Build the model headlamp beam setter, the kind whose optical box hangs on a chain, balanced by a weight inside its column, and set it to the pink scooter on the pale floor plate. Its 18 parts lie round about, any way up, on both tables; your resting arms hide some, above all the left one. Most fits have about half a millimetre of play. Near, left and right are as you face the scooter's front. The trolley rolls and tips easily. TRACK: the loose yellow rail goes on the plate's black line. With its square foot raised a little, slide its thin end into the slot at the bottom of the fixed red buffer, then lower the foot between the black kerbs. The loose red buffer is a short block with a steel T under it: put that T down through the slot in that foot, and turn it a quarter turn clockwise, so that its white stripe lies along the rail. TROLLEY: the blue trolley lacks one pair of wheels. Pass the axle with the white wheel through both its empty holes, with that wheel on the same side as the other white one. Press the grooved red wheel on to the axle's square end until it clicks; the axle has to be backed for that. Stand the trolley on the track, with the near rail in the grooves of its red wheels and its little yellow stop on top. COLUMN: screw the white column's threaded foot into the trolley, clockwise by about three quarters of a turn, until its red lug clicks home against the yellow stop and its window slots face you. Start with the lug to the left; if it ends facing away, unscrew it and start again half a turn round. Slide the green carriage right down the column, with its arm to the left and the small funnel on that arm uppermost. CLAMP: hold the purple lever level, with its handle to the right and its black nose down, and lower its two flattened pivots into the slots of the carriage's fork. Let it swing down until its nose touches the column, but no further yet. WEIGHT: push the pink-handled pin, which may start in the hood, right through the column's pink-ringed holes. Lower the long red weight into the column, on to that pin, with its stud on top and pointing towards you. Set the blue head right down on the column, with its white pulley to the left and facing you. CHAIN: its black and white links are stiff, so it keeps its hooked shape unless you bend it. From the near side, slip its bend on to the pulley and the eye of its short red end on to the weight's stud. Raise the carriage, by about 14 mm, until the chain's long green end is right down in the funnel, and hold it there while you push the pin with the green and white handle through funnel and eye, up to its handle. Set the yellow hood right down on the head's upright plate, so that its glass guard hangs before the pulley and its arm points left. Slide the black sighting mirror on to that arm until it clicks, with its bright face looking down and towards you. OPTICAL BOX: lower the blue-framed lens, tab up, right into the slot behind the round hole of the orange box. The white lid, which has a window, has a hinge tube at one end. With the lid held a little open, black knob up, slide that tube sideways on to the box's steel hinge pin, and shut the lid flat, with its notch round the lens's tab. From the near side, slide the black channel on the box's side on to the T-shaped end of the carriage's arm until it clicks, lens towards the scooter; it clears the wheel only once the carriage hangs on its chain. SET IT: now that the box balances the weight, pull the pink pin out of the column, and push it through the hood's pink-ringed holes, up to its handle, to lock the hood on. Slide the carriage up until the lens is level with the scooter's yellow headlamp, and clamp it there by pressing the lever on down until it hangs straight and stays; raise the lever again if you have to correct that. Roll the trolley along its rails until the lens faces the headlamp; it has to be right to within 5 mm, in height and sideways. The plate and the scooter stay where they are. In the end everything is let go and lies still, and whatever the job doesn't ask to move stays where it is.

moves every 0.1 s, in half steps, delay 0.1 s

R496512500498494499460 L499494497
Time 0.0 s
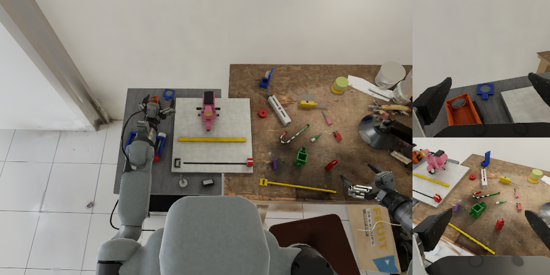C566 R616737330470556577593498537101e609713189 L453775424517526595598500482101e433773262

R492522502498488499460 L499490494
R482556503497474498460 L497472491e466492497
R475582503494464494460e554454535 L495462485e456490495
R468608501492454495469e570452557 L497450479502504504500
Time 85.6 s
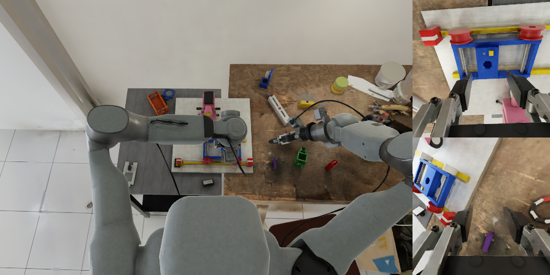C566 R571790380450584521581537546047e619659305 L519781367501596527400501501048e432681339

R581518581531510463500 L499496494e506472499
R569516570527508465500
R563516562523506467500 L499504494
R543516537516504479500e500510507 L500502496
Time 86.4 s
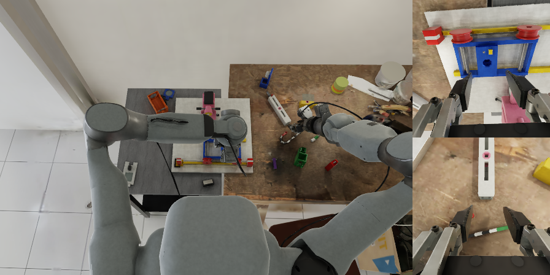C566 R591794398479587545590499543047e619660305 L519780367502596526400502501048e432677339

L497502498
L497502498
L498504496
L498504496
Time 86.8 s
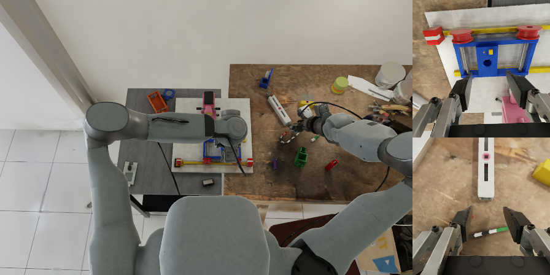C566 R590794398479587546590499543047e619660305 L519780367501596527400501501048e433676339

L498504496
L498504496
L498504496
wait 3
R494508510
R488516523
R484522532
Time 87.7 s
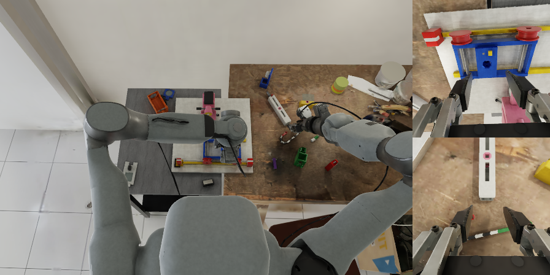C566 R589796399479587545590499543047e618661307 L519780367501596527400501501048e433676339

R485520531
R487518527
R493512519
R495510516
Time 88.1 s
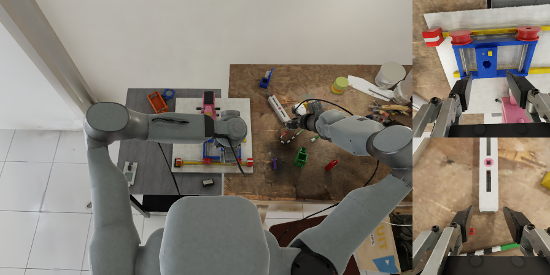C566 R587799404479587545590499543047e615665312 L519780367501596527400501501048e433676339

R495512511
R494512510
R495510508
R497506508
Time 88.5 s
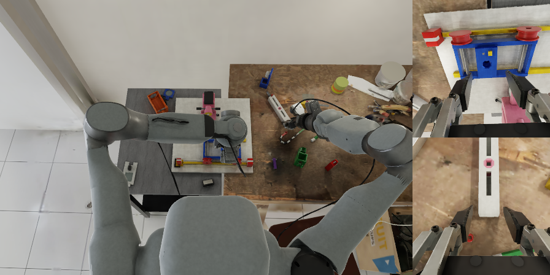C566 R586802406480587545590499543047e614667314 L519780367501596527400501501048e433676339

R497504508
R497506508
R495508508
R496506507
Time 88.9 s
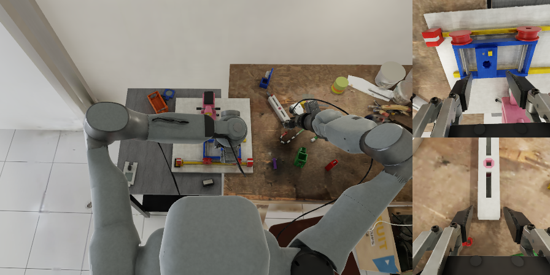C566 R586804407480587545590499543047e613668315 L519780366501596527400501501048e433676339

R497502505
R500498504
R498498503
R498498503
R498498503
R498498503
R498498503
hold
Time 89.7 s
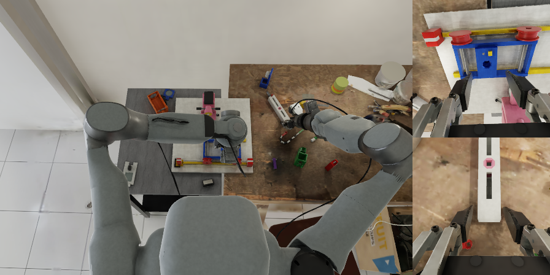C566 R585804407479587545590499543047e613669316 L519780366501596527400501501048e433676339

R499498502503500499460
R499498502503500499460
R501500498500498500463
R503500499498500499473
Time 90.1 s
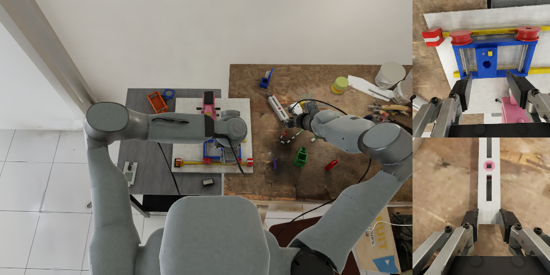C566 R585804407479586546590498544028e612669316 L519780366501596527400501501048e433676339

R504500500500500500473
R503500499500500500473
hold
R504500500
R504500500
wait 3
L503500502503506502494
L507500504507512504494
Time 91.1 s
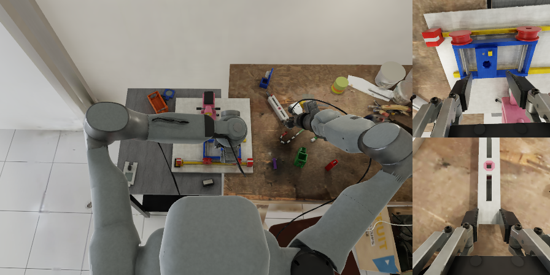C566 R585804408479586546590499544028e612669316 L519780367501596527400501502047e433676339

L513502509516526508495
L516502515525538513500
R501496498 L520504513530546517500
R501492498 L524504515531550518500
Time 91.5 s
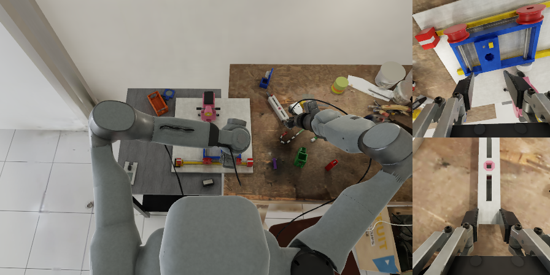C566 R585804407479586546590499544028e613668316 L522780370502591542404491525042e438674339

R498478496 L521504511534550517500e524504503
R494468494501502498490 L520502510537550517500e516516505
R487462487499504497490 L517506499529542514500
R478464479 L515504498525536513500
